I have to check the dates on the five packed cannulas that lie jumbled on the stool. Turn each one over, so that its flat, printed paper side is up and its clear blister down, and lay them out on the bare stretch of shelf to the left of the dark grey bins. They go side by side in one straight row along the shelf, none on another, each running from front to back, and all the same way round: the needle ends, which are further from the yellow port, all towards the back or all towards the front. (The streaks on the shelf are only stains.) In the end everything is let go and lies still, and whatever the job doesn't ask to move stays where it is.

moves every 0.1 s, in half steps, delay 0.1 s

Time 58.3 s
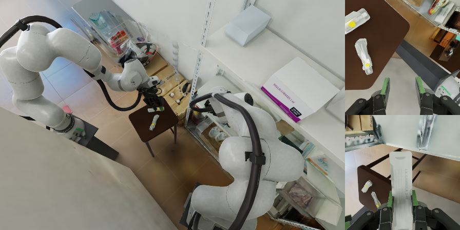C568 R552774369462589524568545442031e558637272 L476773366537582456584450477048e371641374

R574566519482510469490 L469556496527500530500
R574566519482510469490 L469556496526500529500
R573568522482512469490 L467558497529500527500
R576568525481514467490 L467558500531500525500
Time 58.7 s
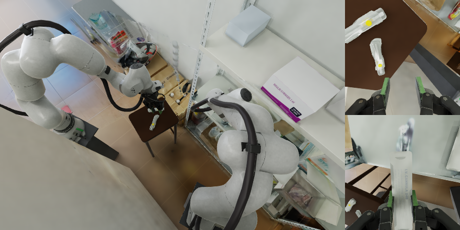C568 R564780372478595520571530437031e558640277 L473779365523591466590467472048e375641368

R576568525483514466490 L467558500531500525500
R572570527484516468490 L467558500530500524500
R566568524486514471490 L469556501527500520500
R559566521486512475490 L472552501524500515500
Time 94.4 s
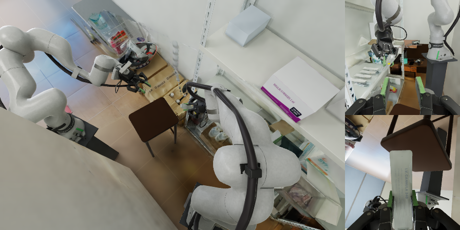C568 R517760366431567526492530405031e554633266 L461740386581500441441499419048e307683414

R566554517502480470490
R570556519503476467490 L506500501
R560550519502480470490 L506498501
R561552525503478467490 L506498501
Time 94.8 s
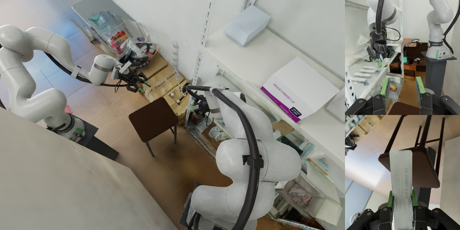C568 R527766368439576521507532406031e556636271 L461740386581501441441499419048e308681414

R564556530503478465490 L506498501
R555550526502480470490 L506498501
R559550533501480468490 L506498501
R565552539502480466490 L504498502
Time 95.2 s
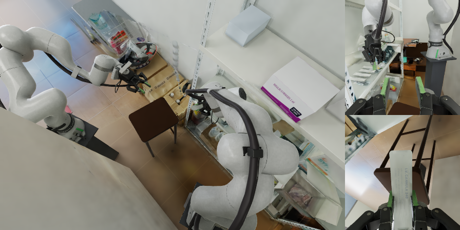C568 R535772372448584518521533408031e558638275 L461740386581501441441499419048e308681414

R557546537501484468490 L505498504
R556548542500482467490 L503498505
R559550547501482464490 L504498502
R553544542498484468490 L504500502
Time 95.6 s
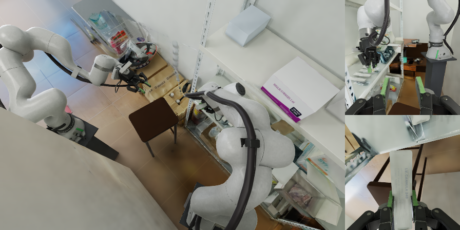C568 R545779377462591515537530412031e558642281 L461740386581500441441498419048e308681414

R556546550499484465490 L503500501
R560546556499484462490
R552540552500486467490
R551544557498486463490
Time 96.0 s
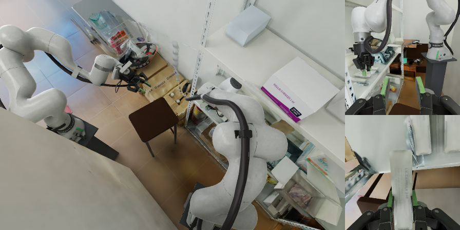C568 R552783383474596513549524416031e557646286 L462740386581500441441498419048e308682414

R555546562497486462490
R550540556496488464490
R546540556497490466490
R541538549497492469490
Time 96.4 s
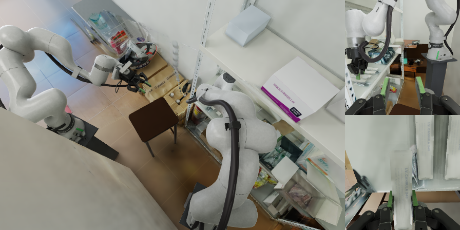C568 R560789392491599511560514421031e553653293 L462740386581499441441499419048e308682414

R539534546496492472490
R535532539495494474490
R531526533495496477490
R527524523495498482490
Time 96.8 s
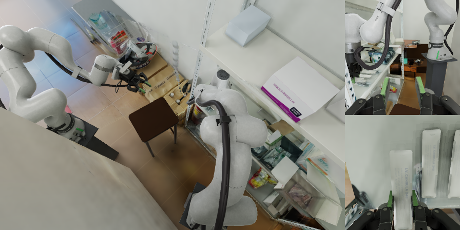C568 R564793398502599511564507424031e549659298 L462740386581499441441499419048e308682414

R524522515496500486490
R521520510495500489490
R522520508493500490490
R522518508493500490490
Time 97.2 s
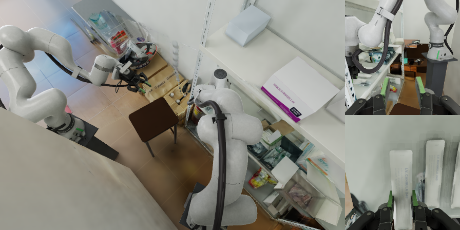C568 R566796401506599511566504425031e548662301 L462740386581500442442499419048e308682414

R519518504493500490490
R516514502495502492490
R512510497495502492490
R511506495496502493490
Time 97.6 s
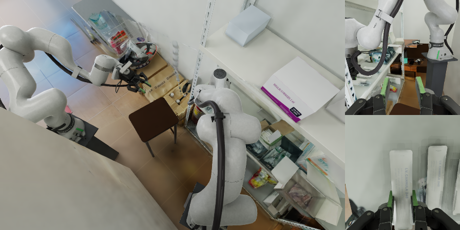C568 R567798403507599511566503425031e548665302 L462740386581500442442499419048e308682414

R510502493496502493490
R512502492494502494490
R512502492494502494490
R510502493494502494490
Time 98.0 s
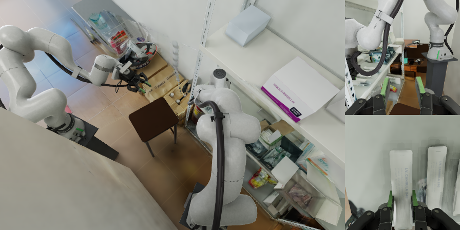C568 R567798403508599510566502425031e547665303 L462740386581500442442499419048e308682414

R505502497
hold
hold
hold
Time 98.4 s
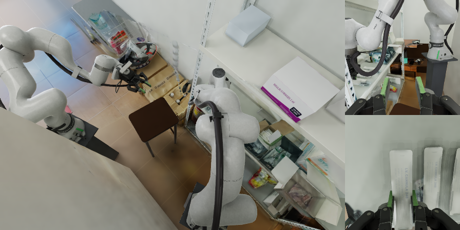C568 R568798402511599509565500424031e547665303 L462740386581500442442499419048e308682414

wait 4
R499510498
R499522498
R499532498
R498538501
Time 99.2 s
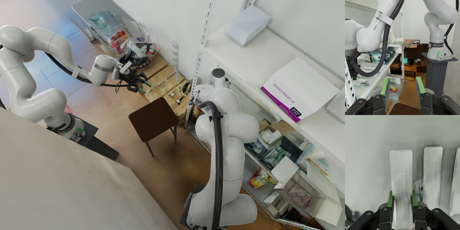C568 R568799402511599507565499424031e547666303 L462740386581500442442499419048e308682414

R499532506
R499524510
R499512513506500501490
R499506513507500500490
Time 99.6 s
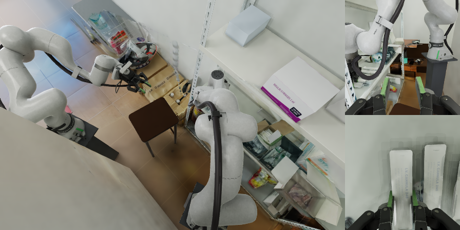C568 R568804401511599506565497424031e547669305 L462740386581500441441499419048e308682414

R498502511508500502490
R499502510506500501490
R498502508
R498502504
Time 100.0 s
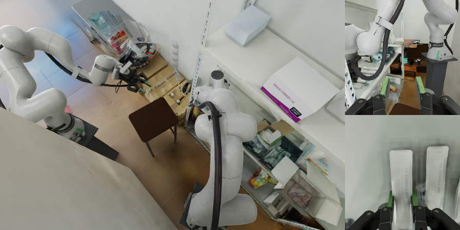C568 R568804402511599507566498424031e547669305 L462740386581500442442499419048e308682414

R498502504504500502514
R498502501502500503513
R498502497501500502513
R498500497499500503507
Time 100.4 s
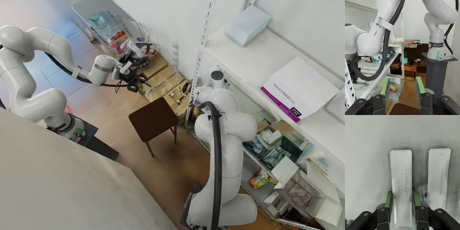C568 R569804403511599509566499425040e547670305 L462740386581500442442499419048e308682414

R497500495
R498500497
R498488497
R498476497
